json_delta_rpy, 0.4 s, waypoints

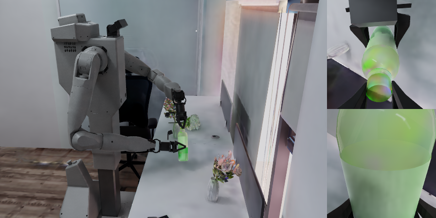R 541 -137 133, 99 12 -6, 14 -85 51, 59. L 530 -73 243, 15 -52 -84, -6 84 -54, 30. Camera 571 -1757 980, -9 93 -34, 100 10 0

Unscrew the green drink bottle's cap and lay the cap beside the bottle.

{"right": {"position": {"x": -2.8, "y": 4.3, "z": -2.9}, "rotation": {"roll": 0.2, "pitch": -0.1, "yaw": 1.1}, "grip": 0.20}, "left": {"position": {"x": -12.5, "y": 7.6, "z": -4.6}, "rotation": {"roll": 9.6, "pitch": 30.6, "yaw": 50.8}, "grip": 0.00}}
